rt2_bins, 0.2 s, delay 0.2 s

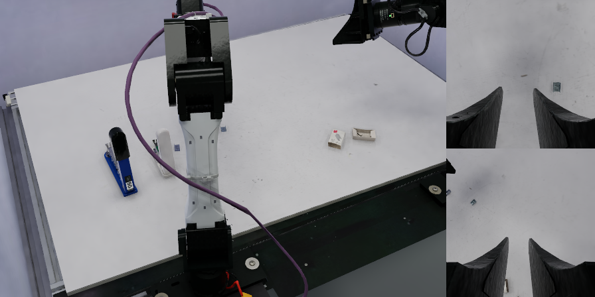R 354 -189 212, 72 59 -36, 52 -81 -27, 25. L 442 155 106, 56 -17 -81, -29 -96 0, 35. Camera -425 479 755, 67 -31 -67, -42 -91 0

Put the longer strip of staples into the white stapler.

0 128 128 128 128 128 128 184 126 142 119 138 156 123 158
